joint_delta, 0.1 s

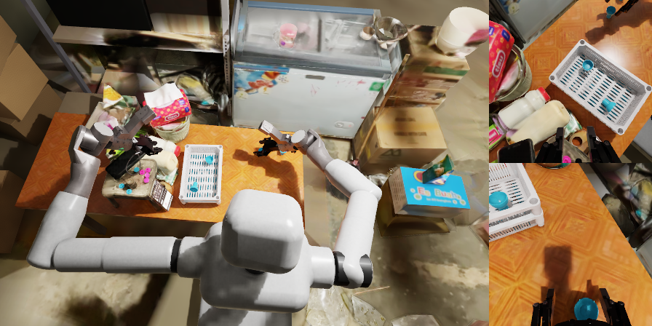R joints 68 24 -93 -54 52 15 34, 571 -3 79, 25 66 -70, 94 -35 0, 58. L joints -114 94 105 -103 -42 47 -63, 412 385 303, 40 -42 -82, -72 -69 0, 29. Camera -125 30 1257, 46 2 -89, 7 -100 1

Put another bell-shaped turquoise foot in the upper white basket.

R497535498496499487508501 L500500500500500500500501
